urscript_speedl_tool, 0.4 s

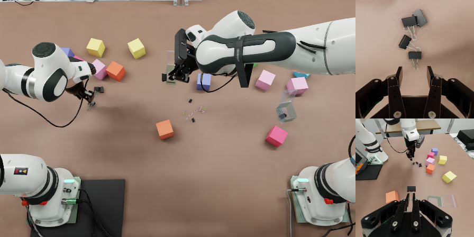R -31 807 478, -62 78 -4, 0 5 100, 15. L -420 959 456, -1 100 0, 93 1 -37, 46. Camera 1036, -1 94 35, 100 1 0

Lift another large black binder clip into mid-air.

speedl(in_tool([-0.280, -0.023, -0.105, -0.15, -0.57, 0.81]), a=5) # right
rq_move(255) # right
speedl(in_tool([-0.001, 0.001, 0.077, 0.00, 0.00, 0.01]), a=5) # left
rq_move(122) # left
